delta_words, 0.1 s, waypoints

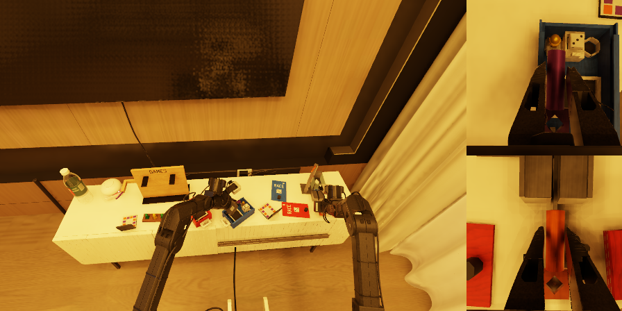R 443 948 601, 3 79 61, 100 -1 -5, 16. L 23 894 576, 56 70 44, 63 -2 -78, 16. Camera 965, 1 71 71, 100 -1 0

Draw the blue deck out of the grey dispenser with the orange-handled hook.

R right 2 up 5 away 2 tipaway 0 close 16 L left 3 up 2 near 2 tipaway 1 close 16
